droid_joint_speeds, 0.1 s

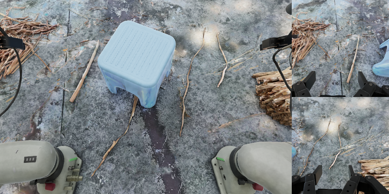R joints -1 -50 -10 -161 -3 136 -12, 388 -444 337, 43 2 -90, 6 -100 0, 60. L joints 6 -63 4 -161 1 126 7, 350 435 395, 48 0 -88, 0 -100 0, 88. Camera 3 0 877, 34 0 -94, 0 -100 0

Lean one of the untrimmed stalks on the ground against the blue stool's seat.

[0.06, 0.24, -0.05, -0.01, 0.00, 0.23, -0.01, 0.34, 0.00, 0.00, 0.00, 0.00, 0.00, 0.00, 0.00, 0.00]
